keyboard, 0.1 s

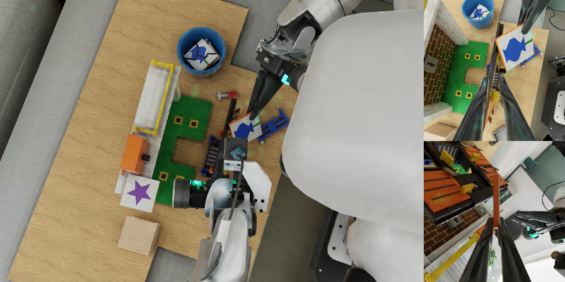R 71 767 194, -44 46 -77, 46 -63 -63, 6. L 26 742 113, -1 71 71, 100 6 -5, 13. Camera 955, 0 98 18, 100 0 0

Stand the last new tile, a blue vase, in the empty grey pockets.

R> d4 f3 w2 k2 e3 l3 x6 L> d2 f4 i1 q1 x1
